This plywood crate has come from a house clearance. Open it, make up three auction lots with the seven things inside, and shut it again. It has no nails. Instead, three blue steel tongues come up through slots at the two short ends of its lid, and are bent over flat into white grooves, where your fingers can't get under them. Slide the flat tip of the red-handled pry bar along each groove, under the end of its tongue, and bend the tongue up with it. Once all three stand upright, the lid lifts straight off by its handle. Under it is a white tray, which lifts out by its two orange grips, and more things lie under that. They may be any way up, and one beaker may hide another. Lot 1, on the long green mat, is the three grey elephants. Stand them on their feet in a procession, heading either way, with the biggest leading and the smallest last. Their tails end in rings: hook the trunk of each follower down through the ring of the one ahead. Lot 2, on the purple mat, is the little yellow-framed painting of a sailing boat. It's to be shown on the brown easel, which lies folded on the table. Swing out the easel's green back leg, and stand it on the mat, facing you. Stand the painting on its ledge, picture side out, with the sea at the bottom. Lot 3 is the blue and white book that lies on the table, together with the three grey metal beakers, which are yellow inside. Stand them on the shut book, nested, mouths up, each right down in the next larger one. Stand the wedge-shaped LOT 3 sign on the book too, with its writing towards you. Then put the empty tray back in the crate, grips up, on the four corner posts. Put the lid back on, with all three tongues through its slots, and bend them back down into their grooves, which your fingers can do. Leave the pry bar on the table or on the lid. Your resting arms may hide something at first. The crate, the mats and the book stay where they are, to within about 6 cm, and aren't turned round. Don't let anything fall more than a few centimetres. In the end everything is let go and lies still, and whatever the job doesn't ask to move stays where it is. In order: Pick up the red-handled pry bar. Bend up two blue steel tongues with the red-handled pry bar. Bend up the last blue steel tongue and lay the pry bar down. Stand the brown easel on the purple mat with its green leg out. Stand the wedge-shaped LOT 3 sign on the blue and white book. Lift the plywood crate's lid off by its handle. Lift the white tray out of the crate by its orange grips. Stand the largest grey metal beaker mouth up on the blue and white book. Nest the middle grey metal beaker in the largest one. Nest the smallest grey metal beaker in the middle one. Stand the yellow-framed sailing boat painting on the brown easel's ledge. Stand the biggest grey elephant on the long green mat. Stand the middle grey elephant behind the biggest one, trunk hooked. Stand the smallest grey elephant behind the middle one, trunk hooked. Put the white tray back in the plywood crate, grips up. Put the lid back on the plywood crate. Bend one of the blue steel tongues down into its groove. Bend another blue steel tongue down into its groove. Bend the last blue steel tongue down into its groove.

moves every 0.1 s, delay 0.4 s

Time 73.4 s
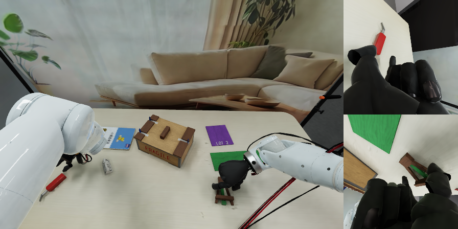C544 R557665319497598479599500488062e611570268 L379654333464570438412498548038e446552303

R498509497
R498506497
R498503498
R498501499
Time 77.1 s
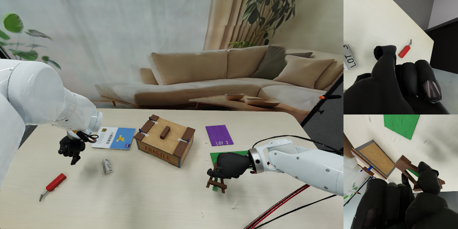C544 R548648325478598498593520469039e618565257 L404646333521584449405531511000e438530301

R491490506505507505490 L529490500506487487500
R491490505505506506490 L529490499505487487500
R491490505505506506490 L529490499505487487500
R491491505505507505490 L530490498506487487500
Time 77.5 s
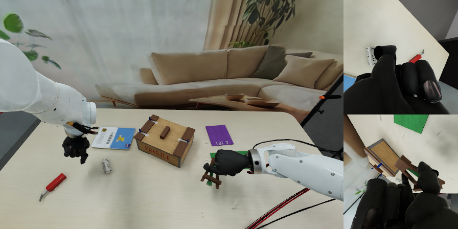C544 R544644328471595508588530462039e619565254 L416642333546581464412548496000e432523298

R490490506505507505490 L529490498506487487500
R490490506505506506490 L530490498506488486500
R490490506505506506490 L530491499506488486500
R490491505505506505490 L530491498505487487500
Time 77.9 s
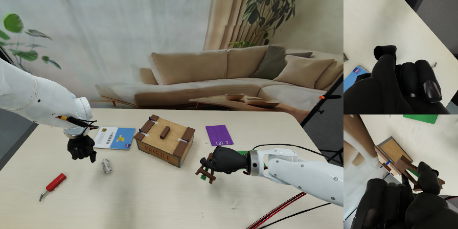C544 R540639331465592519581540457039e620565253 L428638333566573482425564485000e424517294

R488490505505506505490 L530490498505487487500
R488490506505506506490 L530490498506488487500
R488490506505506506490 L530490497506488487500
R489490505505506506490 L531490497505487486500
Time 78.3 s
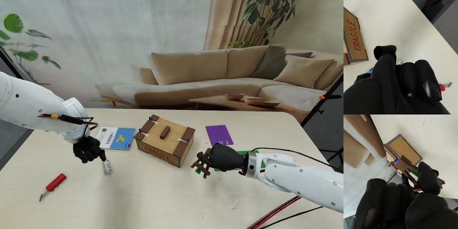C544 R537635334461587530573549453039e620566252 L440634333581559502443579478000e416513289

R488490505505506506490 L531491497505487486500
R488490506504507506490 L530491497505488487500
R488490506504506506490 L530491496505488487500
R488490506505506505490 L531490497505487487500
